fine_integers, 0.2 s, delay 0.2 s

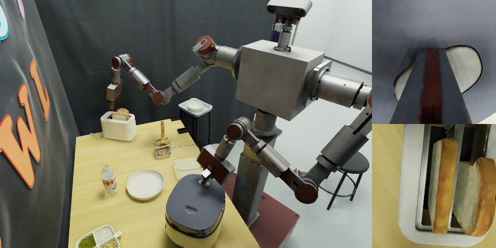R 398 -856 278, 15 -18 -97, -76 -65 0, 75. L 422 -23 232, 25 -23 -94, -3 -97 23, 0. Base. Camera 951 410 1010, -57 -60 -56, -72 69 0
39789,-85583,27847,27402,-12716,3266,7516,42186,-2270,23228,28819,35,3649,0,0,0,0

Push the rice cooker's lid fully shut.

39794,-85578,27845,27382,-12738,3273,3725,42160,-2334,22901,28745,75,3750,0,-1,0,-1
